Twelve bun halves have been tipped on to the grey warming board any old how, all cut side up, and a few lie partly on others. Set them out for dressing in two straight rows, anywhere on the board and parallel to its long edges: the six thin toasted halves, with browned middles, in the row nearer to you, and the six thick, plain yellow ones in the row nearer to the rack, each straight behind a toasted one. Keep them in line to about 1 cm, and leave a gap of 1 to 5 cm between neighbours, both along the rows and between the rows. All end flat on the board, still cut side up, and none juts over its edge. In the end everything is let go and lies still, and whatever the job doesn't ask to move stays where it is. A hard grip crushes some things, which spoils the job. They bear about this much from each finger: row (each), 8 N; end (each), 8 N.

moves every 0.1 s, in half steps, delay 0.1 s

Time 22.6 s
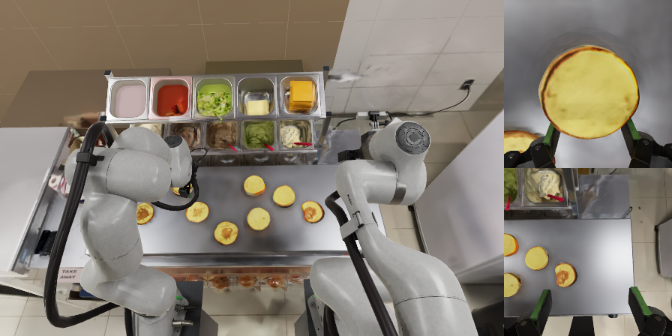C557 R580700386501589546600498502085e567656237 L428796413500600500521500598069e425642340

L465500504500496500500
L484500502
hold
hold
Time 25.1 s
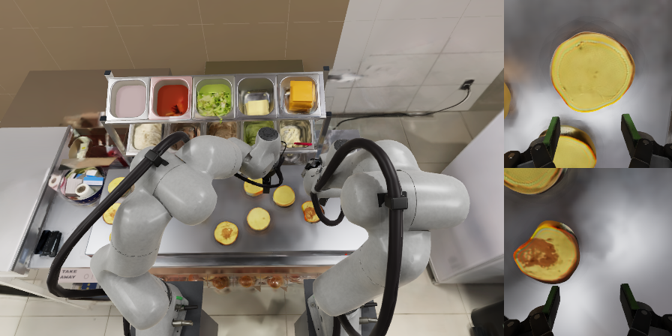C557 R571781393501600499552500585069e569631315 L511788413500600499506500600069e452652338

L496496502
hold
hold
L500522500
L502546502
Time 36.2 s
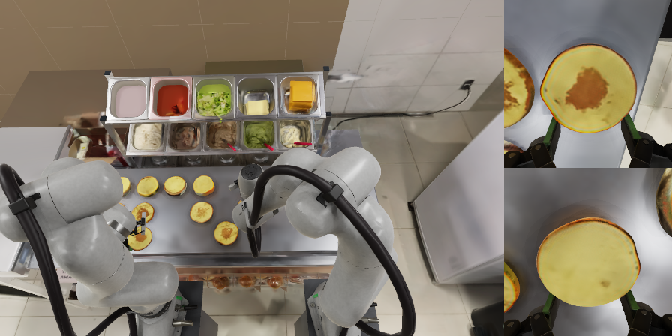C557 R496795380501600498580500560069e539639326 L374798355501600500521500402069e406633320

R470502529 L507502489494470517500e555506529
R491504507 L503502492494484513500e547506526
R503502494 L498500496497492508500e531504514
L496498500
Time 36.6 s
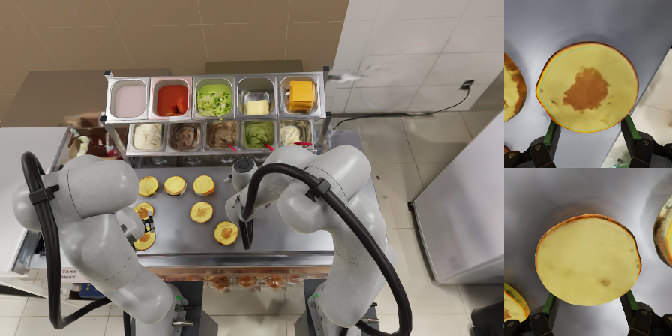C557 R492795385501600498582500557069e536642329 L376798354492600496535499406069e412634323

L492498499
hold
hold
hold
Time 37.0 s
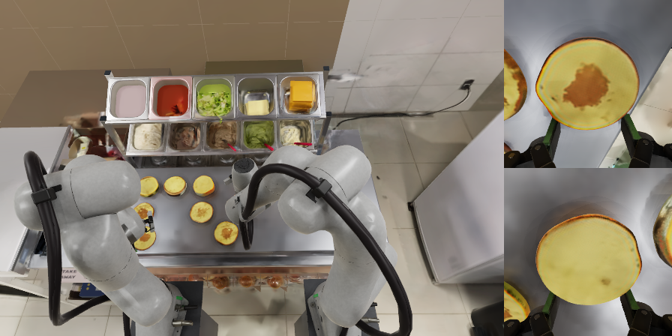C557 R492795385501600498582500558069e536642328 L376798354492600496536499407069e413634323

hold
hold
hold
hold
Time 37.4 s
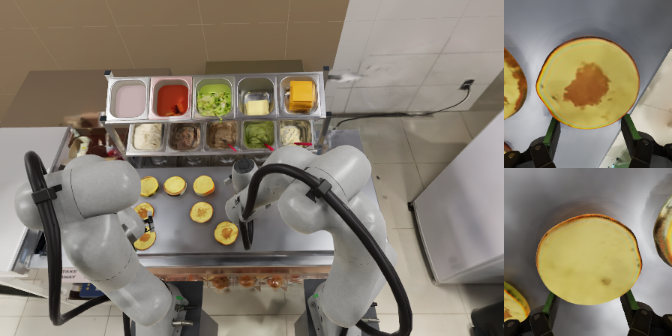C557 R492795385501600498582500558069e536642329 L375798354492600496536499407069e413634323

hold
R493502511 L473484503502504498500
R483502520500502500500 L447468508502506498500
R471502537500506500500 L442456527497492512500
R464502546500508498500 L448448546491476527500e666530530
R461502560500508498500 L482454530481460542500e740564533
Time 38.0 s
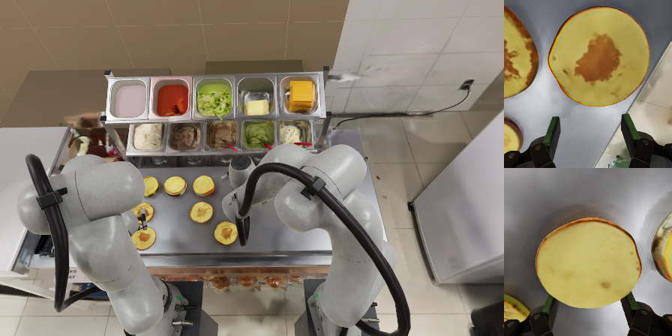C557 R487796390500600499583500555069e534644331 L367793356489599495539500408069e421635322

R462502566500508498500 L529470497475454541500
R470500561500506500500 L547496443479456528500
R476500551498506500500 L543498441486462516500
R484500536 L536502452491474509500
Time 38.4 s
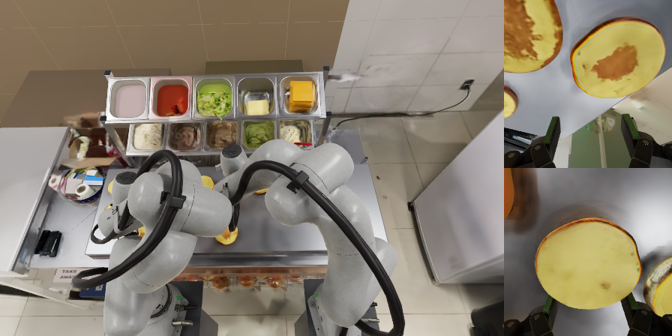C557 R480796402500600499586500551069e530649336 L372788353469591474565500424069e461649323

R485500526 L522498468495482507500
R493500511 L510500487500492504500
R500498504 L501500494
hold
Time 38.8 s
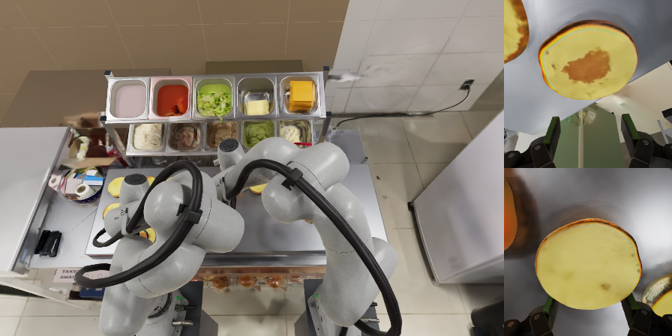C557 R478796406500600499587500550069e528652338 L376788347469589467573500432069e468652318

hold
hold
hold
hold
hold
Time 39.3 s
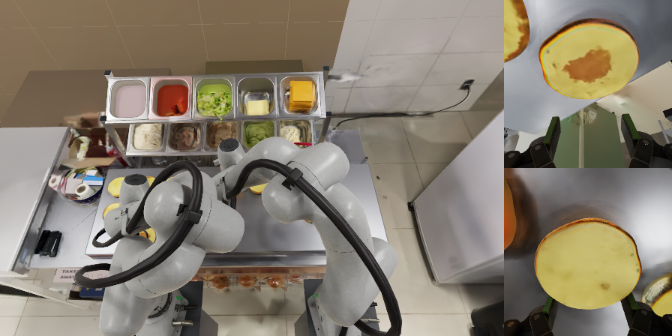C557 R478796406500600498587500550069e529651337 L376788347468589467573501432069e468652318

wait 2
R505450493
R510402483
R537418476500496498500
R561480475498490498500
R596528475498482498500
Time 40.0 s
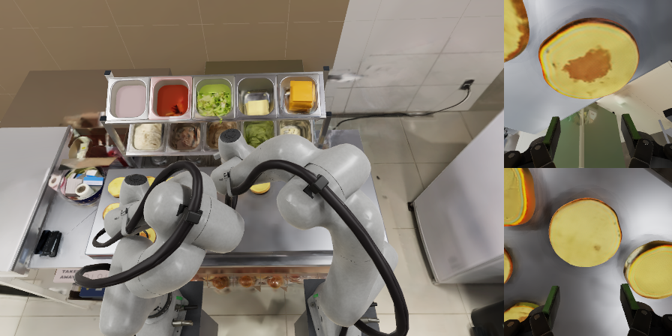C557 R483781403501600498585500552069e537642330 L376788347468589467573501432069e468652318

R616512472498476498500
R629494463496476498500
R625500463496476498500
R623508467498474498500
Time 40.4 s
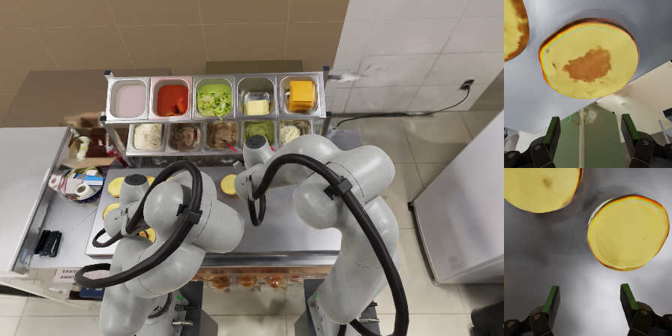C557 R507784397504600495575500566069e546638327 L376788347468589467573501432069e467652318

R625506465498474498500
R625500463498474498500
R625500465498474498500
R625502465498474496500
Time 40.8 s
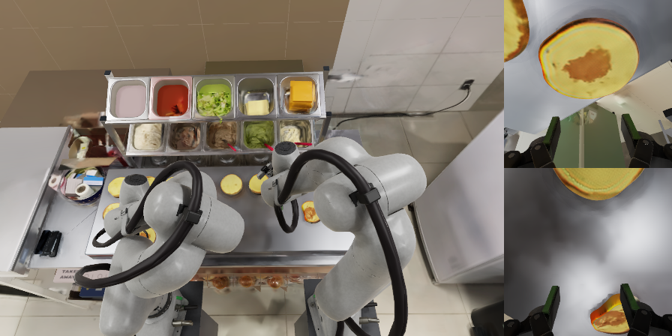C557 R533785390507600494561500579069e557633321 L376788347468589467573501432069e467652318

R625500465498474496500
R625498467498476496500
R625500465498476496500
R600506472500480498500
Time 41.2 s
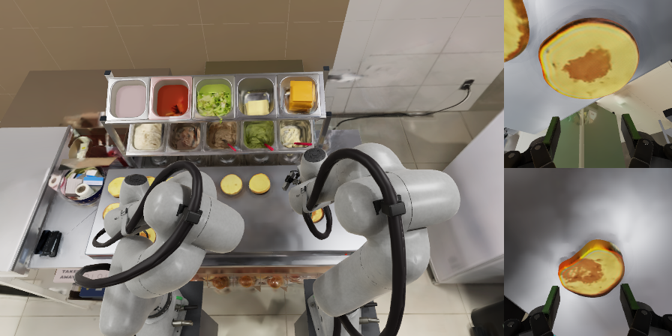C557 R560785382512599493545501590069e566631314 L376788347468589467573501432069e467652318

R573512481500484498500
R529510491500492500500
R508504499
R496500502
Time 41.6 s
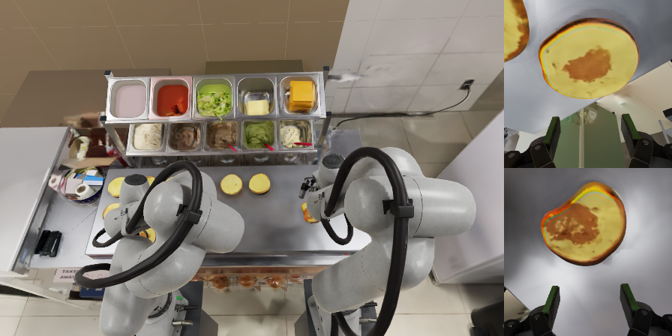C557 R573786379514599494536500593069e570631312 L376788347468589467573501432069e467652318

hold
hold
hold
R498528502 L500520500500498498500
R500554502 L502542498500496498500
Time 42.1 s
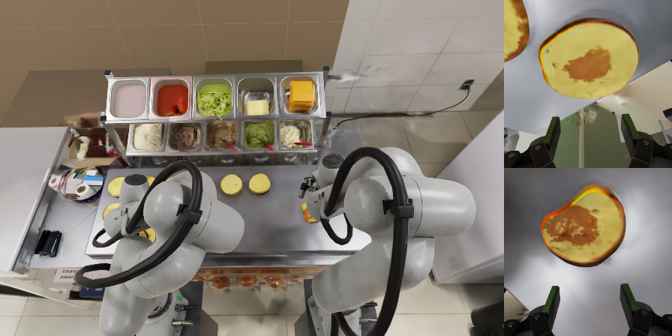C557 R572787379513599494536500593069e569631314 L376789347468589467573501432069e467652319

R500560504 L500544502
R499542506 L498532504
R482512512 L508516513
R468504514 L518508520
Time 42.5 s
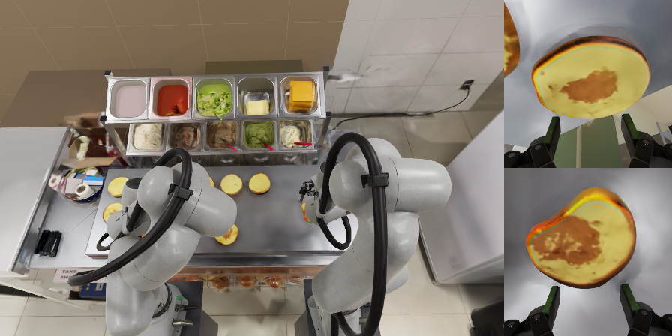C557 R572796379513599494536500593069e565634325 L376796347470589467574500433069e463652326

R440500515500494500500 L535502524502500498500
R423502507500488500500 L550500518504502497500
R407502505500484500500 L566500522511498491500
R402504508500484502500 L573502527514494486500
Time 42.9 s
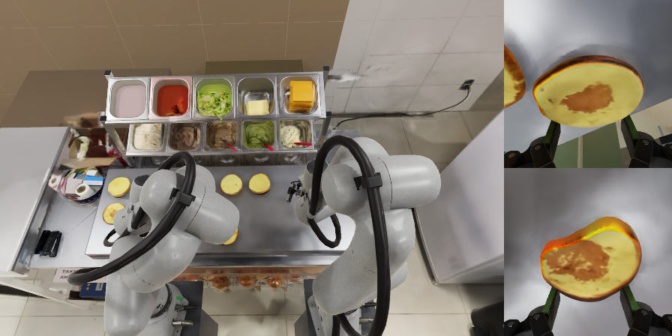C557 R559796382513599496530500596069e561635326 L384796352471591470574501432069e464652323

R402504510500486502500 L570504541516488484500e485478478
R400504508500486504500 L564504552516482486500e485486490
R401502506502488504500 L553502561516478488500
R401502506502488504500 L547502564513476490500
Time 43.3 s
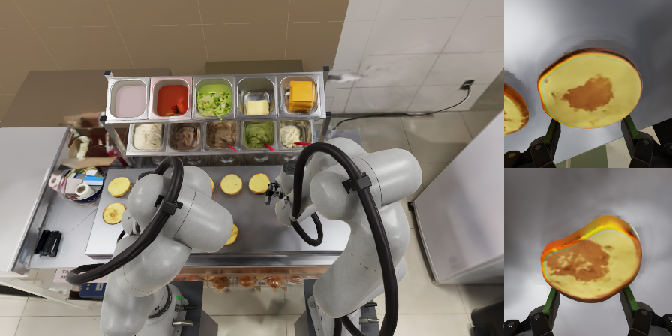C557 R538796383511599498518500598069e554636328 L398797361483596479580501441069e461647318

R415504504500492502500 L531504558509482491500
R425502503498494502500 L526504551507488495500
R447502506 L516504538504494498500
R459502503500498500500 L513504528502496500500
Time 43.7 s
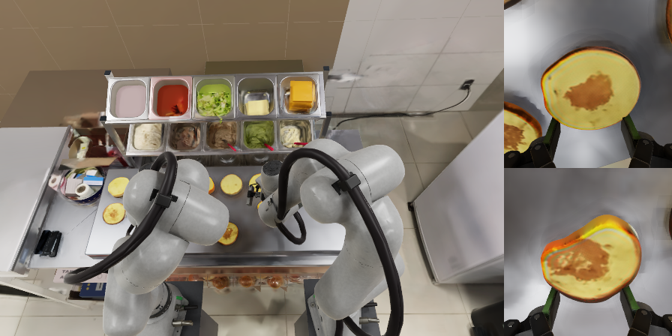C557 R521796384509600499512500599069e549638329 L405797373490598484587501451069e459647321

R482502502 L507504511
R494502499 L503502504
hold
hold
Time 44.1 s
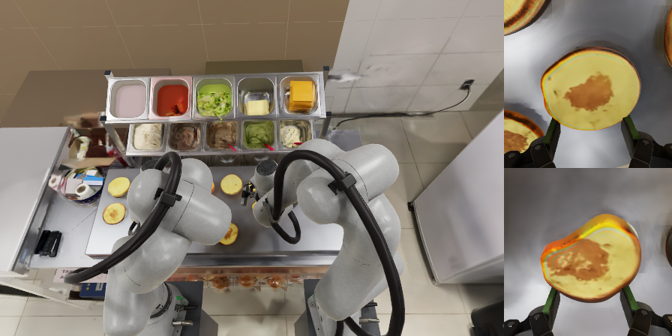C557 R517796384509600499511500599069e547638329 L406797375490598485588501452069e460648322

hold
hold
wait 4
R486500496 L502500504
R473500491 L503500506
